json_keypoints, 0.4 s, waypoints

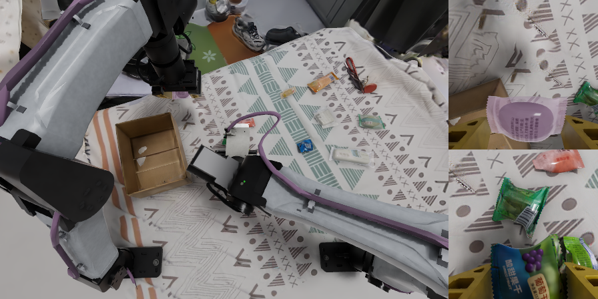R 270 11 56, 55 -4 -83, -1 -100 4, 49. L 407 147 152, 5 -1 -100, -1 -100 1, 52. Camera 138 48 551, 29 -1 -96, -2 -100 1
{"right": {"points": [203.4, 15.8, 156.2, 270.1, 45.0, 54.8, 269.2, -23.9, 57.8]}, "left": {"points": [400.5, 148.7, 271.6, 406.4, 110.8, 152.2, 406.9, 183.3, 151.2]}}

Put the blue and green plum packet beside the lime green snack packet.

{"right": {"points": [202.7, 15.4, 120.3, 269.0, 43.9, 18.7, 268.4, -22.9, 21.6]}, "left": {"points": [400.5, 148.7, 271.4, 406.4, 111.9, 152.0, 406.8, 182.3, 151.1]}}
